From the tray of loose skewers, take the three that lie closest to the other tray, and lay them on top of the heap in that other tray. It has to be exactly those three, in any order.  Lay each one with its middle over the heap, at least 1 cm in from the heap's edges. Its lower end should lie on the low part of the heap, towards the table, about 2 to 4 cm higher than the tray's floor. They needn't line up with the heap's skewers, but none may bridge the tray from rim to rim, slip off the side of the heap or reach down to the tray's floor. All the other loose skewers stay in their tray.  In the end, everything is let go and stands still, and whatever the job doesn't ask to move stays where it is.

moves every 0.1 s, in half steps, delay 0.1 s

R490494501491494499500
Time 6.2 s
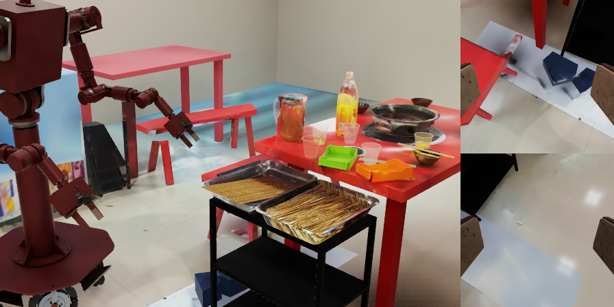C520 R397693634562576478470497405074e280642668 L465691829565574481468504405074e352641870 E500540

R481488506484488495500 L497502503
R461480511470478491500 L497502503
R444472517456468489500
R434472518451464487500
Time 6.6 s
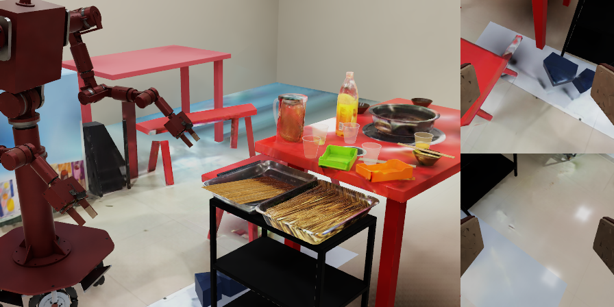C520 R389689636570566473486476404074e267640666 L465691829565574482468504405074e352641870 E500540

R432470519449462488500
R431470521449462488500
R435470520449464488500
R434470518449464488500
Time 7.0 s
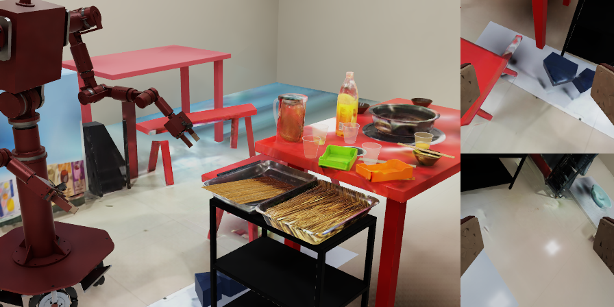C520 R375682640584548473508441420074e244633661 L465692829564574482468504405074e352641870 E500540

R432470519449462488500
R432470519449462488500
R435470520449462488500
R433470521449462488500
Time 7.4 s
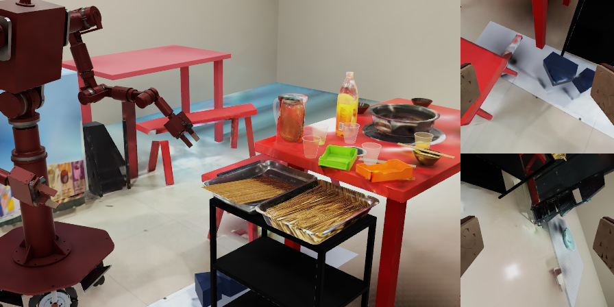C520 R362675646594530485520414454074e228623659 L465692829564574482468504405074e352641870 E500540

R432468519449464488500
R438472517454468490500
R446476514461470490500
R463484508472478493500
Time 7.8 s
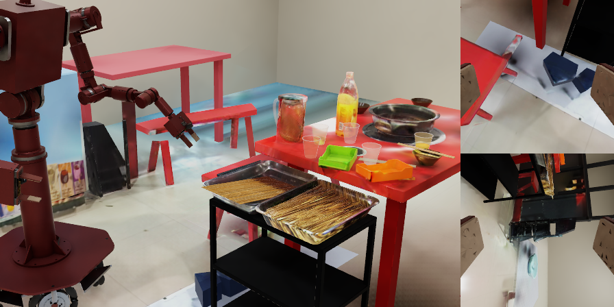C520 R349669650598519501519402492074e219615659 L465692829564574482468504405074e352641870 E500540

R477490506484488495500
R490494501493496498500
hold
hold
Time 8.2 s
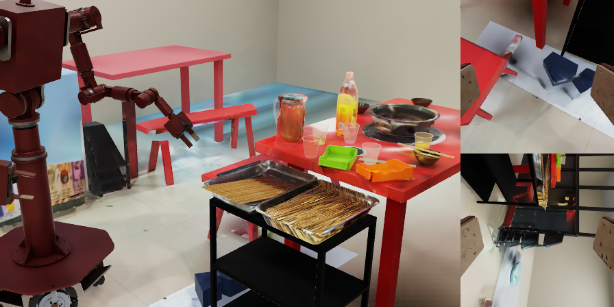C520 R345668651598518505518402501074e217613657 L465692829564574482468504405074e352641870 E500540

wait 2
B504496504
B507493509
B511490513
B514488515
B515487517
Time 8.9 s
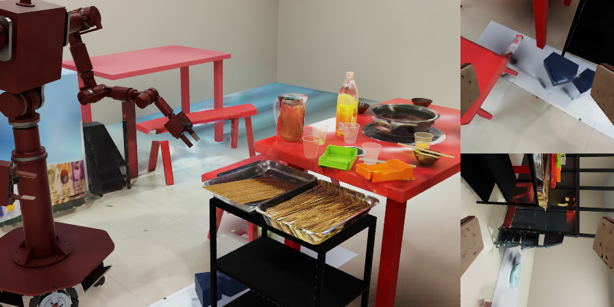C520 R348668649598518507518402501074e220613654 L465692829565574483470504405074e351641869 E500540

B515487517
B515486517
B514486517
B514486517
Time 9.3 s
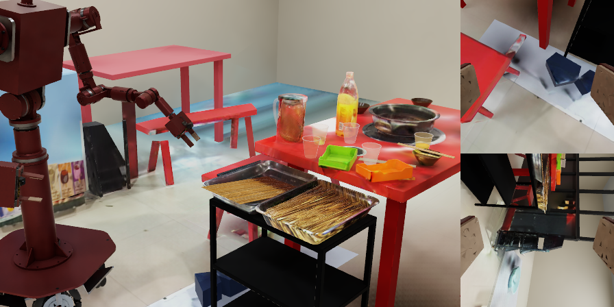C520 R355668646598518510517402502074e226613648 L466692831565574485473504404074e351641866 E500540

B514487517
B515487517
B515487517
B515487517
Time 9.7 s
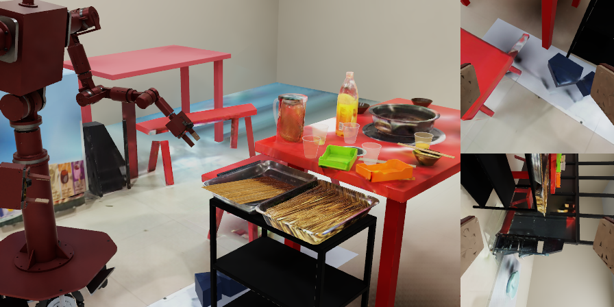C520 R362668644598518513517402503074e233613641 L466692832566574487476504403074e350641864 E500540

B515487517
B514487517
B514487517
B514486517
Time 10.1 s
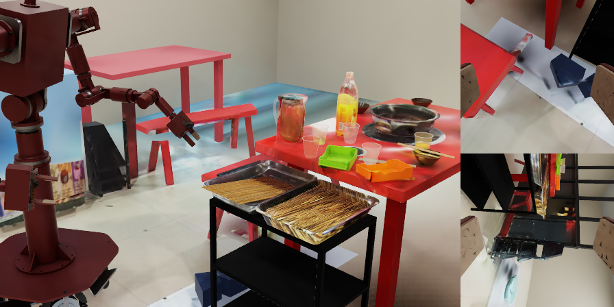C520 R368668642597518516517402503074e240613635 L467692833566574489479504402074e350641861 E500540

B515486517
B515486517
B515487517
B515487517
